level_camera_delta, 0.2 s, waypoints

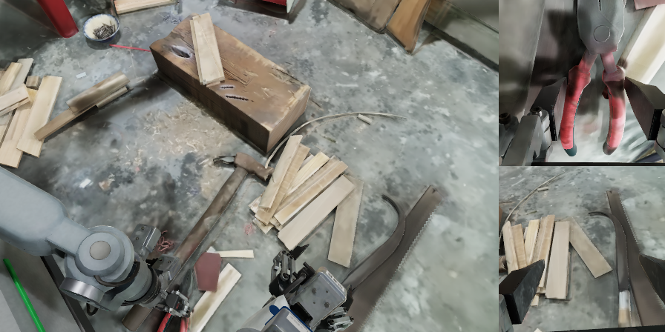R 124 528 57, 55 64 54, 70 0 -71, 84. L -152 775 -11, 22 94 -26, 93 -28 -21, 49. Camera 793, 0 92 40, 100 0 0

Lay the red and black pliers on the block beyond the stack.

R500500500500500500501 L504465509499500499457
